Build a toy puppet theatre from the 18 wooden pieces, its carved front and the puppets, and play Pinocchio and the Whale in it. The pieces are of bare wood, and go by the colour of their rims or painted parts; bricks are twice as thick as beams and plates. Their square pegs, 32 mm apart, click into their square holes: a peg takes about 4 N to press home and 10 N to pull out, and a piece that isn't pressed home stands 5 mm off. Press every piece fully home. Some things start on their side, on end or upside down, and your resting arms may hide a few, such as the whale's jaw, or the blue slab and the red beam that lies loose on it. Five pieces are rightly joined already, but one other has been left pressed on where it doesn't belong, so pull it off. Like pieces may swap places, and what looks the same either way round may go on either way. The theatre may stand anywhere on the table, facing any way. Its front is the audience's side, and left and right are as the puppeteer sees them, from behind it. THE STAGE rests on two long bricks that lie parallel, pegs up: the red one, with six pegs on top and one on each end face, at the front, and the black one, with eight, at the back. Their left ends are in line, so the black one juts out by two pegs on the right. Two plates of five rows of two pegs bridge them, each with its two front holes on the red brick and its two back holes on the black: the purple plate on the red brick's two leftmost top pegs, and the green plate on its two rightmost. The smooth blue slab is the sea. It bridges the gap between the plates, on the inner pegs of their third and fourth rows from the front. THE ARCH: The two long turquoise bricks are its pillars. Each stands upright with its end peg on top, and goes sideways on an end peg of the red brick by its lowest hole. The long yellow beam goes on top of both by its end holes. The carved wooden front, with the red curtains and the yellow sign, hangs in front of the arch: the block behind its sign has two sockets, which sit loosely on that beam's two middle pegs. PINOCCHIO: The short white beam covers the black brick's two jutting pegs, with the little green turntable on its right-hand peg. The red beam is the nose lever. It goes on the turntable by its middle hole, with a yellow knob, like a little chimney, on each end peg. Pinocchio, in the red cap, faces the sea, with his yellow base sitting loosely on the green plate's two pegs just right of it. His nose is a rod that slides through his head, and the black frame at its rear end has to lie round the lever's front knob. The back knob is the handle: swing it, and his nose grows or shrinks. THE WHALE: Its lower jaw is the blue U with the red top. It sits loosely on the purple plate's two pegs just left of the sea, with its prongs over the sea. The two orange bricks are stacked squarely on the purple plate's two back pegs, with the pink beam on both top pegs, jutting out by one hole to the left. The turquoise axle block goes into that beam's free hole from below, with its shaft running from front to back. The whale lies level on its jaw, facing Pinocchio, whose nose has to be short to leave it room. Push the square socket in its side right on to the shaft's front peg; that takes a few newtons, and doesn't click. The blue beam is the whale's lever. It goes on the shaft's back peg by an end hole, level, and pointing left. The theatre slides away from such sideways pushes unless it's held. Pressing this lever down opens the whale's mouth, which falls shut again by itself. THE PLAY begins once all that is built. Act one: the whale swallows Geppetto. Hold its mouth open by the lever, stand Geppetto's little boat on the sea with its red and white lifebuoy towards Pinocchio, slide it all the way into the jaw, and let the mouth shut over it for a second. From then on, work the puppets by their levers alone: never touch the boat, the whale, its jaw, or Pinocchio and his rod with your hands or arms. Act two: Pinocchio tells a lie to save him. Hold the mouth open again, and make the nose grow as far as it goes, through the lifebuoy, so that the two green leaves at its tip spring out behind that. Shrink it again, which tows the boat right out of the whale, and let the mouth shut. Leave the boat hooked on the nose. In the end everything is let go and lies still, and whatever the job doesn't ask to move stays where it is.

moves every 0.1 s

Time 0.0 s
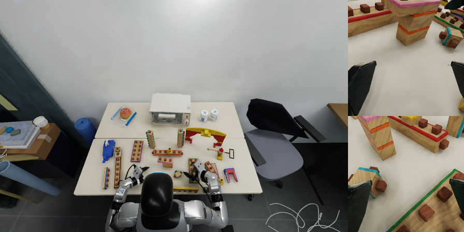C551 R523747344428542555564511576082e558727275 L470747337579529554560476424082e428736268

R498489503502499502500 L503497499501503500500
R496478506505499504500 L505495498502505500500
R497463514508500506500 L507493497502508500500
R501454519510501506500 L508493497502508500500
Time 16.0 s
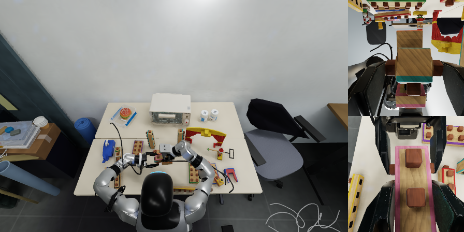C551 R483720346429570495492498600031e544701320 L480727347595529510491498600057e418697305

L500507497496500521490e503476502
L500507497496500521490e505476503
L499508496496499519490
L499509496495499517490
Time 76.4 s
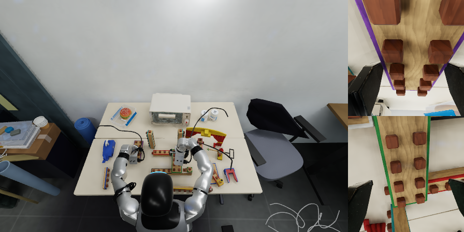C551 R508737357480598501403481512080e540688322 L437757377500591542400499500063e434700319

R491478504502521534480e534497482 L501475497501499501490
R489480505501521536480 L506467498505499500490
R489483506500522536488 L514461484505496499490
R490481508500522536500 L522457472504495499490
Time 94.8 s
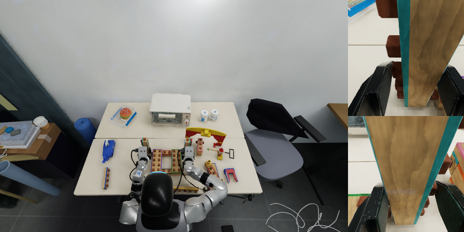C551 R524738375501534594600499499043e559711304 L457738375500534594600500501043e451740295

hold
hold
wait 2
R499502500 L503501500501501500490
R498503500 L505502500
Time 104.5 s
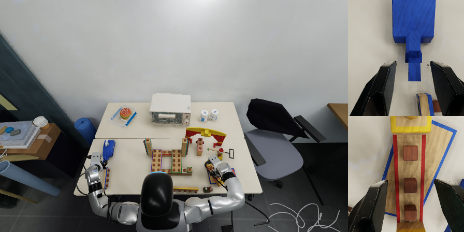C551 R564751337490597524590498543049e568686289 L390746355497571570600500505037e414717286

R498508503
R497506502
R498504501500499500469
R498502501500499500468
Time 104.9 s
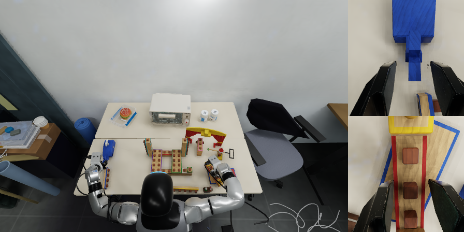C551 R564753337490596525590498543033e568687290 L390746355496571570600500505037e414717286

R497502501500499501481
R497502501500499501487
R497502501500499501487
R497502500500499501487
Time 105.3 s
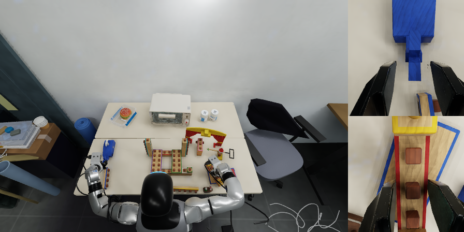C551 R564753337490596524590499543031e568687290 L390746355496571570600500505037e414717286

R497493500
R497484500
R497478501501494499490
R499476502503490498490
R496476503505480497490
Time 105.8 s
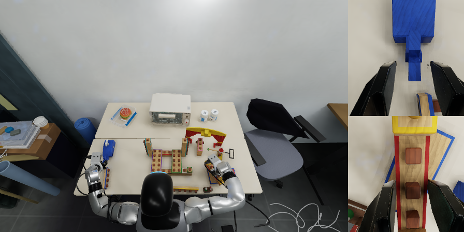C551 R563746337488596524587498550031e568684288 L390746355496571570600500505037e414717286

R493475505508472498490
R486474508510463499490
R481474508511459500490
R478478507510457500490
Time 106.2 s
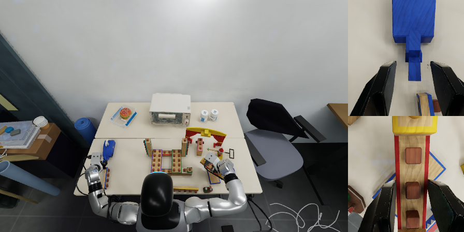C551 R558738339476593528559491580031e567680285 L390746355496571570600500505037e414717286

R477480506510457500490
R476483506511458500490
R475484506512458500490
R473486506512458499490
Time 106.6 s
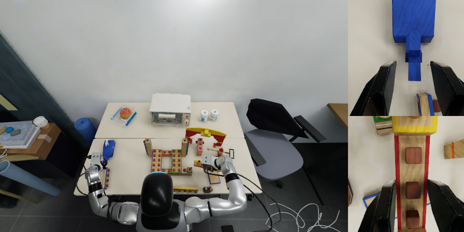C551 R550733341461589523514481597031e567681286 L390746355496571570600500505037e414717286

R473487505512458498490
R473488503511458497490
R474490502510458497490
R475492501509458496490
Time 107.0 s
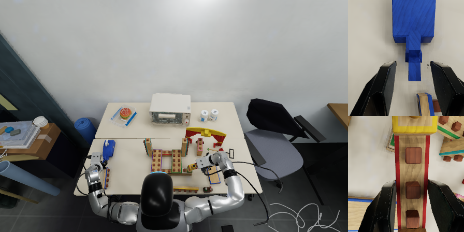C551 R540730341454588511464471589031e567686291 L390746355496571570600500505037e414717286

R476493499509458495490
R478495497507459493490
R479497496505459491490
R482500495502460489490
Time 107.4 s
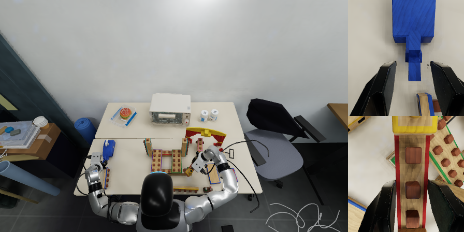C551 R531729340459591494424470557031e564690301 L390746355496571570600500505037e414717286

R484503494501461487490
R490509492497464484490
R493515489493466483490
R499515491492472483490
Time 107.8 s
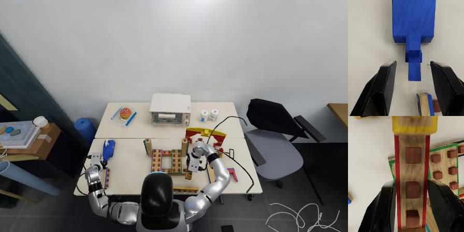C551 R526731339483597480402486517031e556685311 L390746355496571570600500505037e414717286

R502514493493477484490
R503515496496487490490
R502515498498493495490
R502510501500497498490
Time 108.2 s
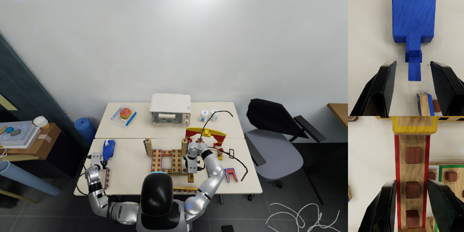C551 R527737337498596473400498501031e550684316 L390746355496571570600500505037e414717286

R499504501e495496503
R499499502e496494502
hold
hold
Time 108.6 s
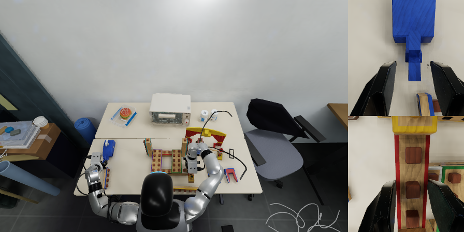C551 R528737337499596473400499500031e549683316 L390746355497571570600500505037e414717286

R498498501
R498498501
R499499501
R499499500
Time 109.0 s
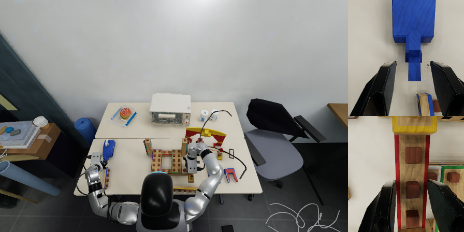C551 R527737337499596474400499500031e549683317 L390746355497571570600500505037e414717286

hold
R500500501
R501501502
R500502502
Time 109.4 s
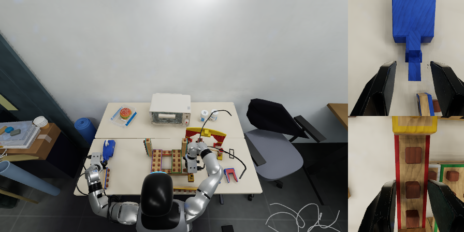C551 R527737338499597474400499500031e549683317 L390746355497571570600500505037e414717286

R501503501
R501503500e495493501
R501504500e494492502
R503503500
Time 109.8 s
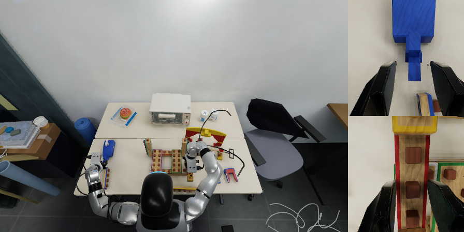C551 R526737338498597474400498499031e547681317 L390746355497571570600500505037e414717286

R504504498
R503501500
R502501500
R502501500
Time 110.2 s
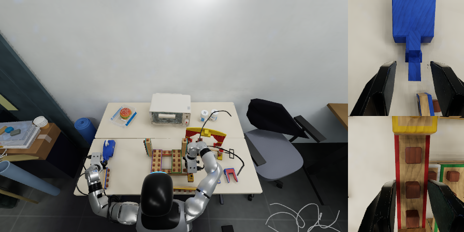C551 R527738338498597474400498500031e547681317 L390746355497571570600500505037e414717286

hold
hold
hold
hold
R500501499
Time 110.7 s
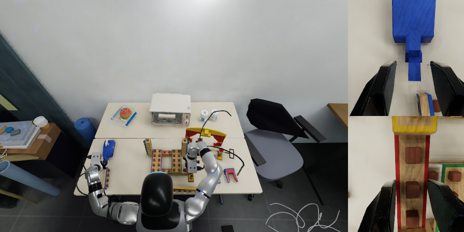C551 R527738338499597474400499500031e547681317 L390746355497571570600500505037e414717286

R500503499
R501504498500501499490
R501504499
R502504498
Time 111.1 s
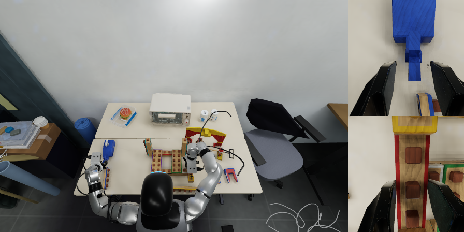C551 R527739338499597474400499501031e547681317 L390746355497571570600500505037e414717286

R502504498499500500490
R502505497e496498502
R503506497498500499490e496499502
R504508497497500498490
